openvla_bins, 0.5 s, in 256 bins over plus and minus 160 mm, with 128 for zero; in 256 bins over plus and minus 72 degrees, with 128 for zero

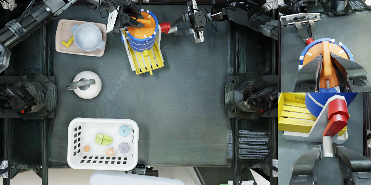R 136 -253 769, -85 14 51, -28 -94 -21, 17. L 8 -234 637, 83 23 50, -20 97 -11, 12. Camera 870, 1 -1 -100

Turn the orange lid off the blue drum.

128 128 128 128 128 128 0 128 128 128 127 125 101 0
